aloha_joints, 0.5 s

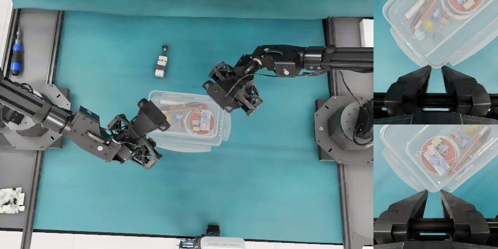R joints -17 4 30 26 47 -78, 45 -89 97, -25 29 -92, 70 71 3, 19. L joints -23 2 30 27 54 -84, -68 120 99, 30 -24 -92, -70 -72 -4, 17. Camera -237 -1 969, 24 1 -97, 4 -100 0
[-0.409, 0.033, 0.531, 0.467, 0.949, -1.465, 0.27, -0.303, 0.066, 0.515, 0.450, 0.818, -1.368, 0.31]

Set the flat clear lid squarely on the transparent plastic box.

[-0.335, -0.014, 0.570, 0.486, 0.903, -1.415, 0.26, -0.352, 0.093, 0.459, 0.472, 0.843, -1.411, 0.28]
